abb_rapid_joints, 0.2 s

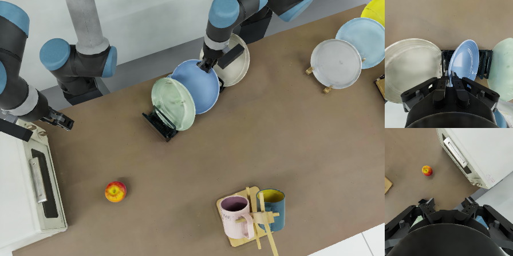R joints -204 -113 98 -74 -89 18, 337 -390 314, 0 2 -100, -67 -74 -2, 85. L joints -250 -100 139 -136 -90 -93, 250 101 119, 5 -11 -99, 38 -92 12, 9. Camera 687 -132 1078, -25 10 -96, 36 93 0
T_ROB_R: MoveAbsJ [-203.8,-113.4,98.1,-74.2,-89.0,18.4], vmax, fine, tool0;
T_ROB_R: g_MoveTo 85.0;
T_ROB_L: MoveAbsJ [-250.2,-99.9,138.9,-135.5,-89.5,-92.6], vmax, fine, tool0;
T_ROB_L: g_MoveTo 9.2;

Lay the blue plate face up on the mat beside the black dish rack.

T_ROB_L: MoveAbsJ [-250.2,-100.5,138.8,-134.8,-89.5,-92.6], vmax, fine, tool0;
T_ROB_L: g_MoveTo 0.3;
